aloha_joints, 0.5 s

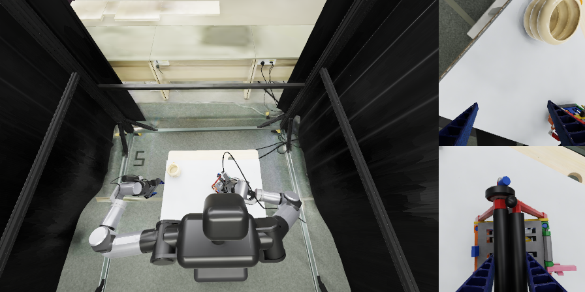R joints -39 -48 58 -130 150 -76 139, 315 -61 196, 41 31 -86, 55 -84 -4, 36. L joints 12 80 1 -102 95 58 41, 291 401 211, 23 -28 -93, 71 -61 36, 85. Camera 40 -1 1440, 42 -1 -91, -2 -100 1
[0.211, 1.393, 0.010, -1.779, 1.665, 1.020, 0.722, 0.82, -0.689, -0.837, 1.013, -2.274, 2.626, -1.327, 2.422, 0.35]

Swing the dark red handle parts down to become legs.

[0.211, 1.393, 0.010, -1.779, 1.665, 1.020, 0.722, 0.83, -0.694, -0.771, 1.035, -2.282, 2.679, -1.397, 2.468, 0.00]
